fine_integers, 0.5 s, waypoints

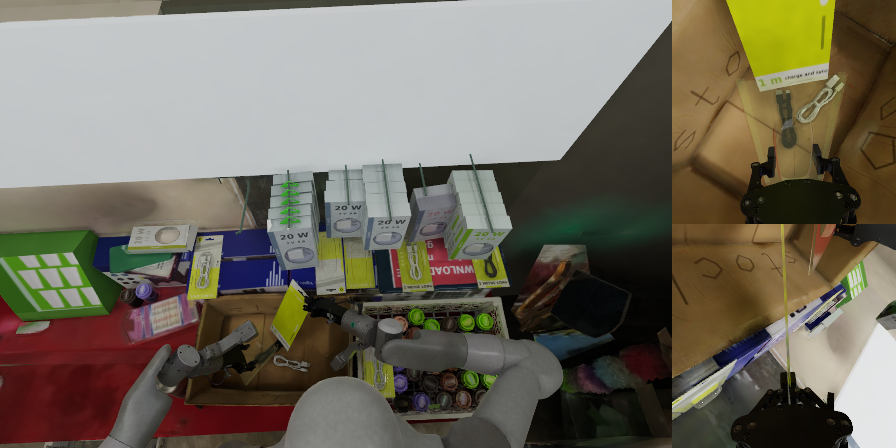R 379 88 271, 54 74 -41, -47 66 59, 2. L 271 278 120, 23 -43 -87, -85 -53 4, 45. Camera 71 11 1237, 49 -1 -87, -5 -100 -2
37915,8846,27065,-2627,21358,10232,163,27083,27794,12036,24573,-13421,6035,4512

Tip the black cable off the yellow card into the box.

38533,7755,27793,-1840,21572,11097,0,27000,28106,11797,24659,-13878,5785,3838
